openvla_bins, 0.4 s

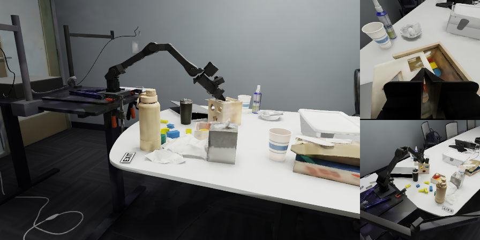R 251 -118 1370, 74 61 28, 13 27 -95, 0. Camera 421, 0 -96 -29

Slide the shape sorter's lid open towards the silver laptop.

111 118 157 128 128 128 0
